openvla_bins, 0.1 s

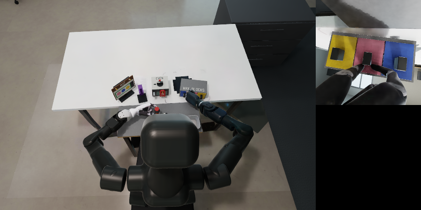R 240 -75 1289, 26 -51 82, -96 -11 24, 12, tips 1 97 166, 0 133 176, -12 94 122, -29 102 125, -46 106 121. L -8 45 1160, 87 43 -24, 50 -77 40, 22, tips -2 108 157, -2 156 162, 11 110 106, 31 106 108, 49 108 108. Camera 1174, -1 -46 -89

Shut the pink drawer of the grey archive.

128 128 128 128 128 128 26 128 128 128 128 128 128 128 128 128 128 128 128 128 128 128 127 128 130 128 128 128 0 128 128 128 128 128 128 128 128 128 128 128 128 128 128 128
